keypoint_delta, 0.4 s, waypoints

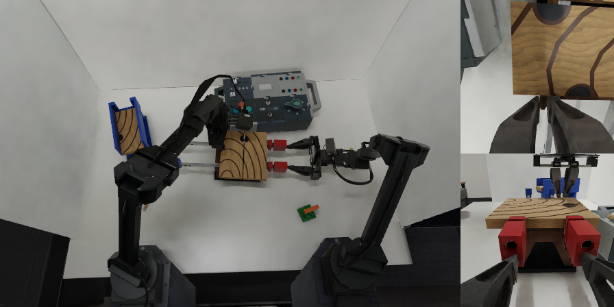R 198 922 379, -100 1 4, 4 -1 100, 66. L -50 900 443, 0 100 -1, -4 -1 -100, 6. Camera 1017, -1 92 39, 100 1 0

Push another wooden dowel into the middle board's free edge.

R500500500500500495500500504 L509500499501500508501499496
